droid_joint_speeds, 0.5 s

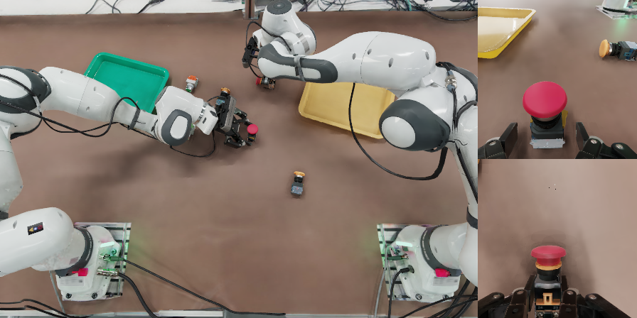R joints 32 59 6 -63 -7 122 -33, 622 -71 23, -1 0 -100, 96 -29 -1, 29. L joints 21 76 -57 -122 25 179 71, 396 2 18, -14 -81 -57, -99 17 0, 68. Camera -12 32 936, 33 2 -95, 0 -100 -2

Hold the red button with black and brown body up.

[0.00, -0.02, 0.00, -0.02, 0.00, 0.01, 0.01, 1.00, 0.03, -0.03, -0.02, -0.03, 0.00, -0.01, -0.01, 0.20]
